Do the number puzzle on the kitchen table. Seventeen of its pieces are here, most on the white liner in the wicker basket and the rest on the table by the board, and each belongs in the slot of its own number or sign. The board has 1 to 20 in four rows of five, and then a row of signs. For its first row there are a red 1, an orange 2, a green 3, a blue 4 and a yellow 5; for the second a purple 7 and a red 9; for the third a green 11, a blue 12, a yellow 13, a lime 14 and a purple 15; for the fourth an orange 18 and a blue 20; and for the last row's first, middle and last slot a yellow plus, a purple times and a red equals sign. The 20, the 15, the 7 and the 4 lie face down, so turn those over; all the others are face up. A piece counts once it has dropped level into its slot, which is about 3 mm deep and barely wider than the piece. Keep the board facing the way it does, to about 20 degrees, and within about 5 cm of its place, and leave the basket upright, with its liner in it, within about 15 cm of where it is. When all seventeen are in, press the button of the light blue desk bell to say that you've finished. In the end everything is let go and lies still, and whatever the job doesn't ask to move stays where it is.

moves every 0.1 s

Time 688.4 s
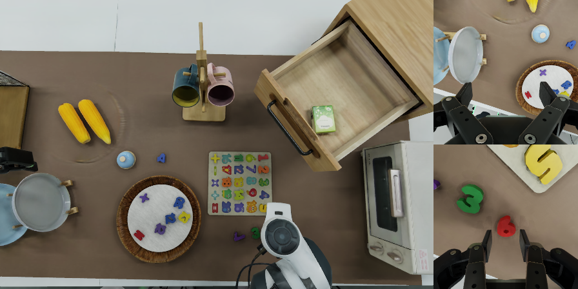C581 R551708196518596478577500564041e587576124 L393628249499600490594504534087e397580138

R502509499503500502500
R502510500503500502500
R502511500503500502500
R501511500503500502500
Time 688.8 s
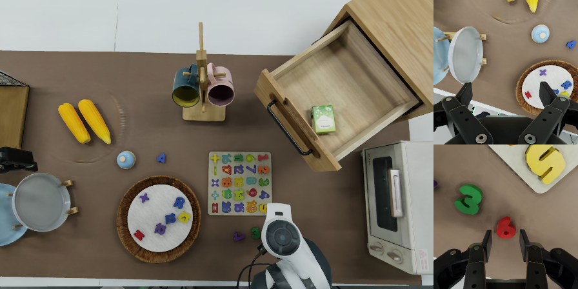C581 R551709196518596478577500564041e587576125 L393628249499600490594504534087e397580138

R501510501503500502500
R501508501
R501507501
R501506501
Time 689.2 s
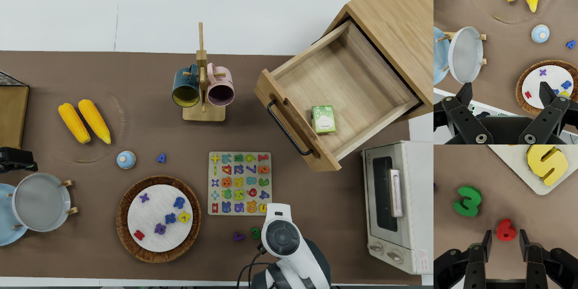C581 R551710196517596479576500564041e587576125 L393628249499600490594504534087e397580138

R501506501
R502504500
R502502499
hold
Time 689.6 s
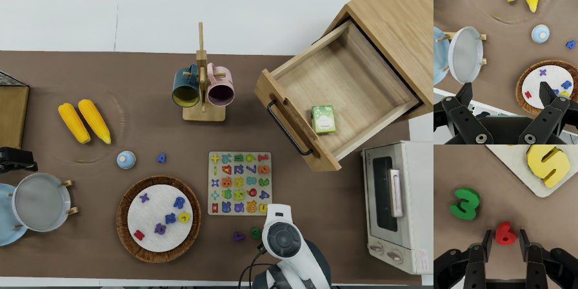C581 R551712196516597480577500564041e587576125 L393628249499600490594504534087e397580138

hold
R500498500
R500497500
R500498499
R500498499
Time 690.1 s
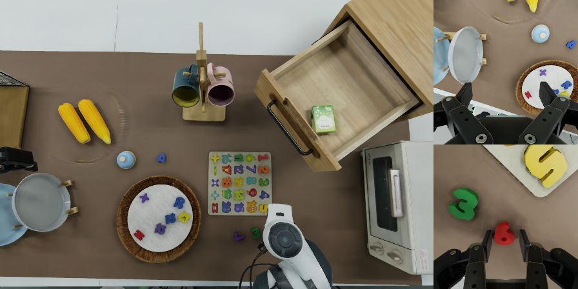C581 R552712196516597481577500564041e587576125 L393628249499600490594504534087e397580138

R500499498
R499499498
hold
hold
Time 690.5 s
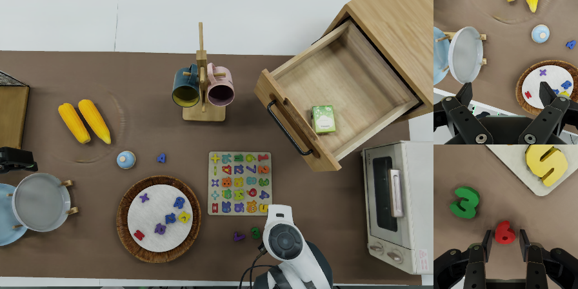C581 R551712196516597481576500565041e587576124 L393628249499600490594504534087e397580138

hold
hold
hold
R500500500499501499460
R500500500499500499460
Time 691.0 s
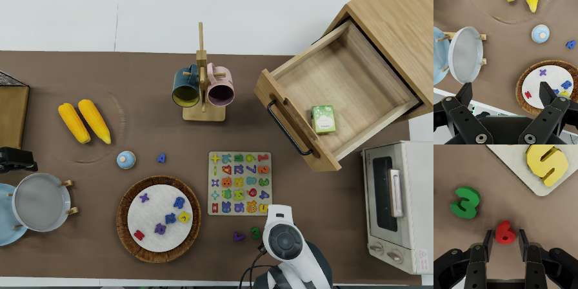C581 R551712196516597481576500565033e587576124 L393628249499600490594504534087e397580138

R500500500499500499461
R500500500499500499473
R500500500499500499473
R500500500499500499473
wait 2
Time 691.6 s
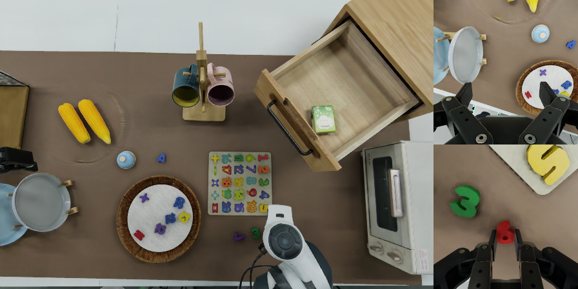C581 R552712196516597481576500565027e587576124 L393628249499600490594504534087e397580138

hold
R499500502
R499500502
R499501502
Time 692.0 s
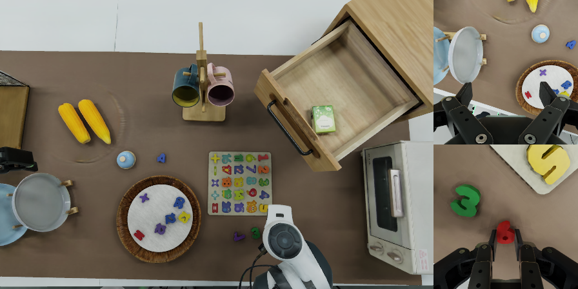C581 R551712196517597480576500565027e587576124 L393628249499600490594504534087e397580138

R500493502
R500484501
R496468508501496498490
R492454514502491496490
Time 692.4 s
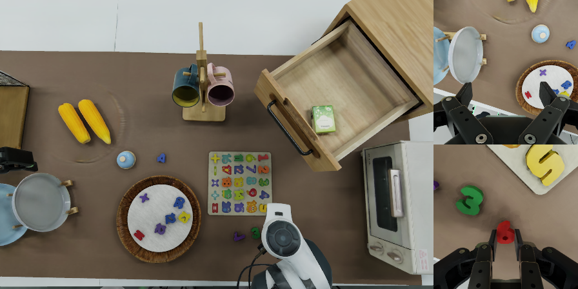C581 R550707197518596479576500565027e587576125 L393628249499600490594504534087e397580138

R479453533502482492490
R468458550502474489490
R458473562499469485490
R451488570496466482490
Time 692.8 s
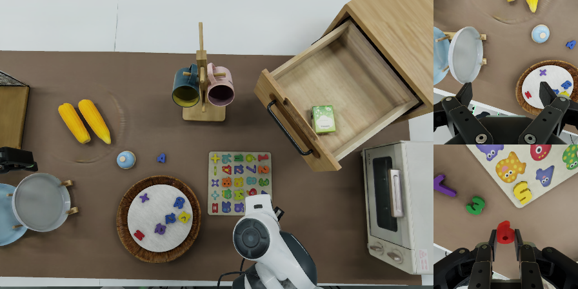C581 R542693209533594489557490582027e584577130 L393628249499600490594504534087e397580138

R449501571493467481490
R449509571491470482490
R453512566490474484490
R456511562490478486490
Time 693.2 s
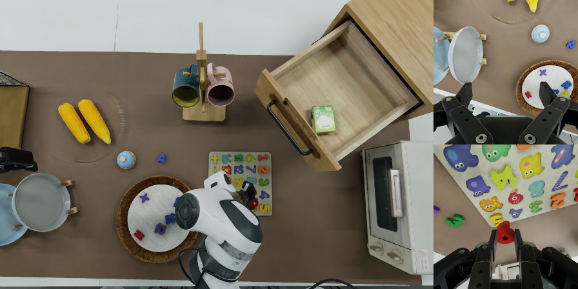C581 R530693228552585496528487595027e572585153 L393628249499600490594504534087e397580138

R461512555492483488490
R464512549493486491490
R472518537494489493490
R479522527495492495490
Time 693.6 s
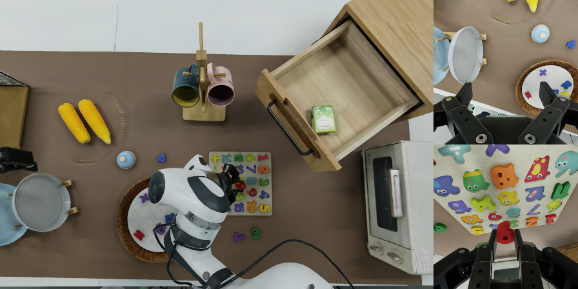C581 R521696240561579498515491598027e562596167 L393628249499600490594504534087e397580138

R487523518497494497490
R492521512498496499490
R496515508499497499490
R497511507500497500490
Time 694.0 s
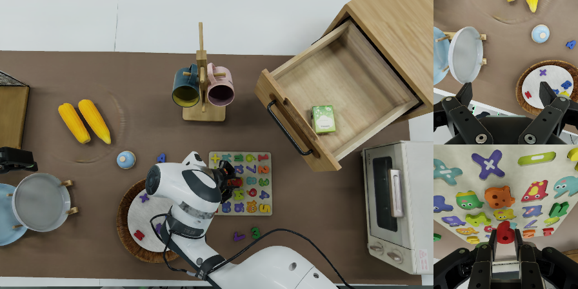C581 R520702242562578497513494599027e559602171 L393628249499600490594504534087e397580138

R497507506500497500490
R497506506500497500490
R497505506500497500490
R498504506500497500490
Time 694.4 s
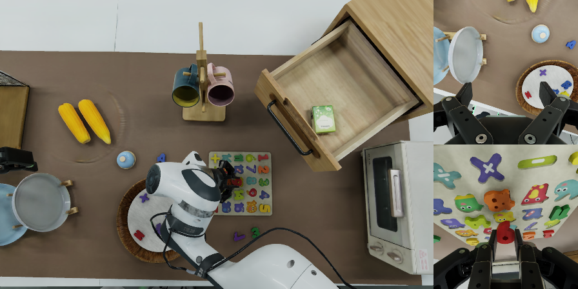C581 R520703242562578496513494599027e559602172 L393628249499600490594504534087e397580138

R498504506501497500490
R498503505501497500490
R498503505501497501490
R497503504500497501490
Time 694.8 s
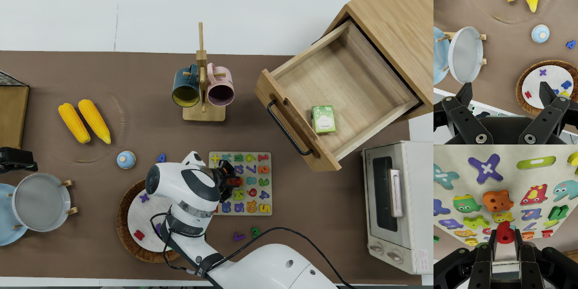C581 R520703243563578497512493599027e558603172 L393628249499600490594504534087e397580138

R498503504
R498503503
R499502502
hold
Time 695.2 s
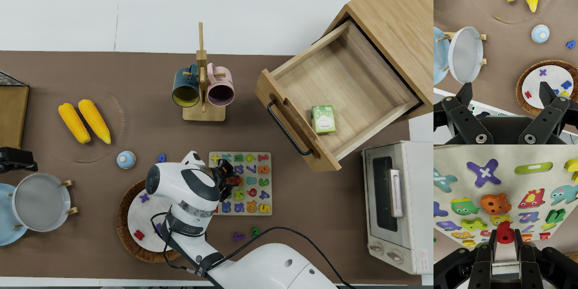C581 R519704244562578498511494599027e558603172 L393628249499600490594504534087e397580138

hold
hold
hold
R506501496500501504490
R512502492499501509490
